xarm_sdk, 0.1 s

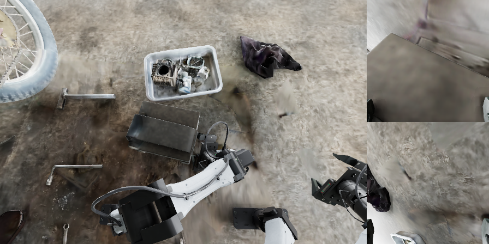R 174 -406 189, 57 -13 -81, -72 39 -57, 97. L 262 -18 66, 56 43 -71, -83 19 -53, 97. Camera 157 3 726, 30 5 -95, 1 -100 -5
right.set_servo_cartesian([173.5, -406.1, 188.6, -144.9, 7.7, -113.1])
right.set_gripper_position(840)
left.set_servo_cartesian([262.0, -17.9, 65.9, -143.2, 27.4, -83.8])
left.set_gripper_position(839)

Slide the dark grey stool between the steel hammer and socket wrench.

right.set_servo_cartesian([173.7, -406.2, 188.6, -144.8, 7.8, -113.1])
right.set_gripper_position(849)
left.set_servo_cartesian([284.5, 25.7, 89.5, -137.8, 28.6, -77.0])
left.set_gripper_position(845)
